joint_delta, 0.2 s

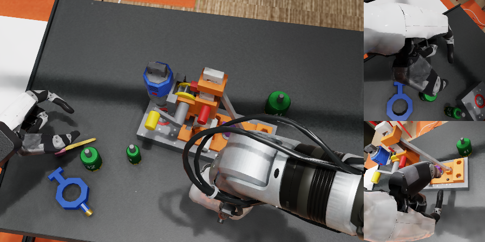R joints -104 -43 98 -8 -91 -62 -8, 312 -100 130, 73 -24 -63, -59 23 -77, 28, tips 10 83 183, 0 126 182, -11 82 116, -28 85 117, -46 87 119. L joints -20 70 -36 3 -42 7 5, 356 182 107, 33 -75 -58, -90 -44 5, 34, tips 6 -75 185, -4 -128 181, -16 -84 118, -33 -83 117, -51 -87 118. Camera 93 -33 765, 40 6 -91, 14 -99 0

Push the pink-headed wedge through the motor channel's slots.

R500500500500500500500507t500500500i500500500 L487526462532573518478498m500500500
